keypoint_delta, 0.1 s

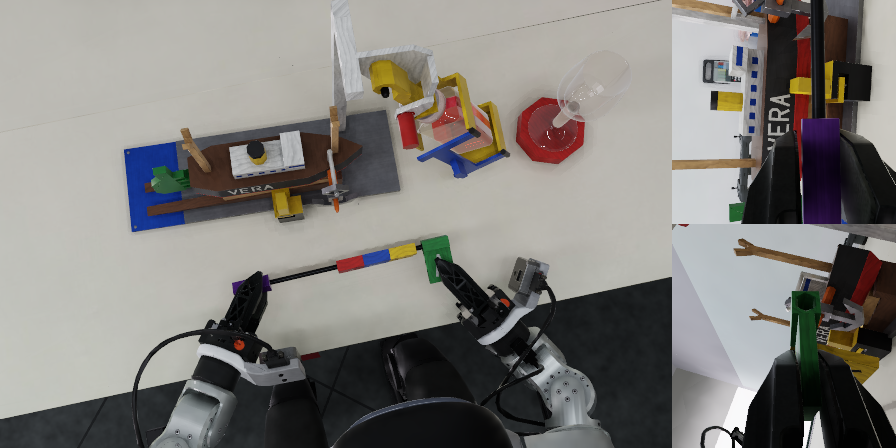R 127 739 96, -68 -21 70, -2 96 27, 7. L -93 741 72, 35 28 89, 12 93 -34, 15. Camera 844, 0 98 19, 100 0 0

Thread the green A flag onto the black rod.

R492499498500509502500496499 L500500500498486505502514495
